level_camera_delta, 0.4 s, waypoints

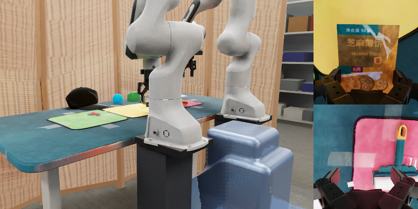R 195 123 1669, 0 100 -1, -70 -1 -72, 85. L -24 219 1289, 0 100 -3, 98 0 22, 78. Camera 288, 0 18 98, 100 0 0

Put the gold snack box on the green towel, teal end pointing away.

R500500500500501500501 L445496475503488501500
